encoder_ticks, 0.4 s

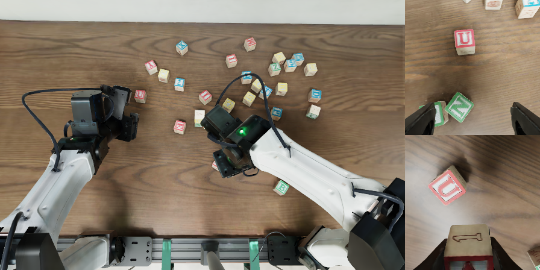R joints 42 95 64 -58 1 20, 217 -61 94, 2 -1 -100, 38 -93 2, 30. L joints 1 79 38 -9 10 12, 352 231 109, 63 -16 -76, -24 -97 0, 60. Camera 62 34 787, 32 -2 -95, 0 -100 2
2529,3127,2773,1390,2061,2277,30,2065,2948,2484,1942,2165,2183,60

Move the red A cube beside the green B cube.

2383,3039,2640,1441,2050,2067,14,1985,3144,2703,1837,2095,2112,52
